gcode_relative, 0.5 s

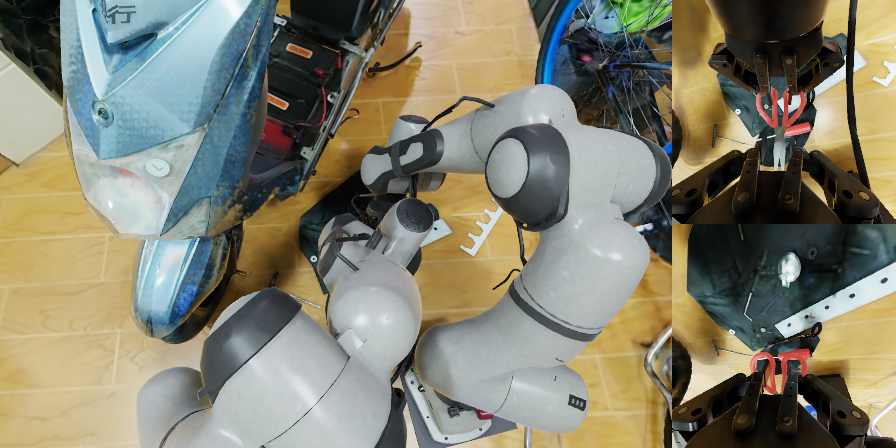R 361 -188 160, -47 26 -84, -37 -92 -8, 30. L 292 -162 201, 3 8 -100, -38 -92 -8, 40. Camera 87 -4 1212, 30 -7 -95, -23 -97 0

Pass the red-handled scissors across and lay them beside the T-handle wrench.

T1 G91 G1 X0.0 Y0.0 Z0.0 A0.0 B0.0 C0.0 S0.3
T2 G91 G1 X-0.2 Y0.3 Z-11.1
